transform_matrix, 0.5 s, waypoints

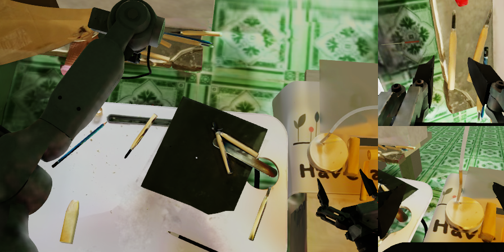R 415 -324 158, 93 27 -25, 27 -96 -2, 92. L 723 144 96, 32 8 -94, 92 -24 30, 37. Camera 117 -20 1211, 35 2 -94, 6 -100 0
right matrix: 0.244 0.269 0.932 0.415 0.050 -0.963 0.265 -0.324 0.968 -0.018 -0.248 0.158; gripper: 0.092
left matrix: 0.203 0.925 0.322 0.723 0.967 -0.240 0.081 0.144 0.152 0.295 -0.943 0.096; gripper: 0.037

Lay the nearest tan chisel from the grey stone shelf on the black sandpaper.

left matrix: 0.178 0.934 0.310 0.732 0.975 -0.210 0.071 0.143 0.132 0.290 -0.948 0.086
